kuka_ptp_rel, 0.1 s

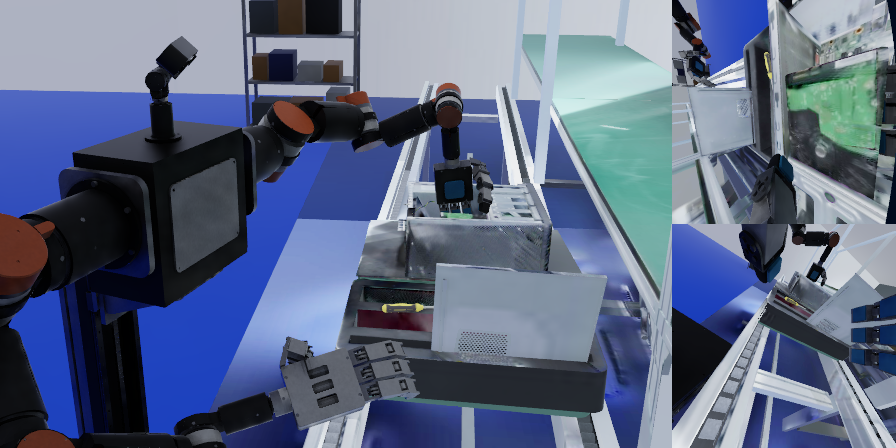R joints 141 -65 -1 78 -90 -38 15, 483 -95 223, -32 72 -62, -95 -25 20, 123, tips -101 -39 148, -152 -185 137, -123 -203 134, -93 -219 133. L joints -143 -17 -68 76 -51 -112 83, 531 706 257, 43 -82 -38, -48 14 -86, 54, tips -102 61 138, -109 131 141, -80 143 139, -49 153 132. Torso joints 515. Base. Head 26 43. Camera 960 -1178 935, -38 86 -34, 91 41 0

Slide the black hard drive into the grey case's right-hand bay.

R: GRIP(125.3)
L: PTP_REL {A1 0.16, A2 0.06, A3 -0.02, A4 0.12, A5 -0.15, A6 0.46, A7 -0.25}
L: GRIP(53.7)
